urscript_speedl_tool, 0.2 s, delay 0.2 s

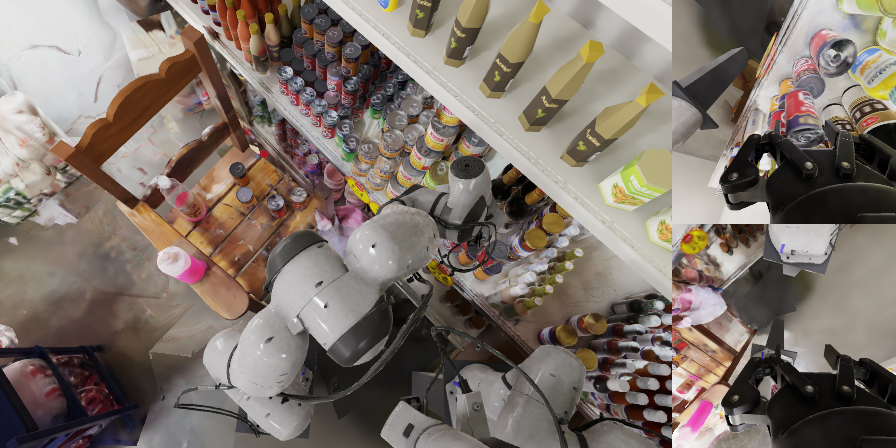R 143 878 -153, -9 100 -1, 13 0 -99, 72. L 399 1062 302, 37 91 -17, 28 7 96, 72. Camera 1335, 0 95 30, 100 0 0

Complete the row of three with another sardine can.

speedl(in_tool([0.000, 0.000, 0.000, 0.00, 0.00, 0.00]), a=5) # right
rq_move(50) # right
speedl(in_tool([0.100, -0.012, -0.115, -0.07, 0.01, -0.13]), a=5) # left
rq_move(49) # left
